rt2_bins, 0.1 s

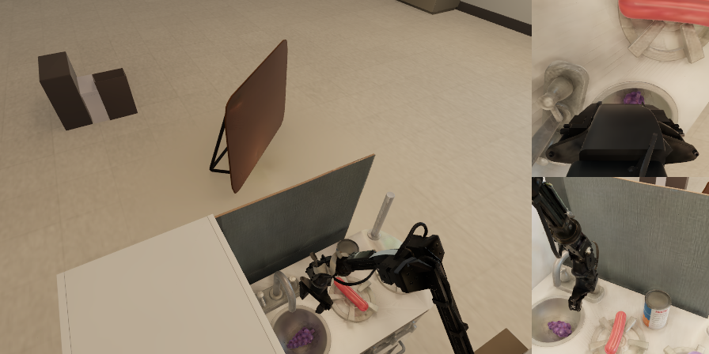R 323 89 65, -4 11 -99, -95 -31 0, 42. Camera 49 362 891, 63 -32 -71, -45 -89 0

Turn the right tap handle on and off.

0 139 128 133 124 127 138 53
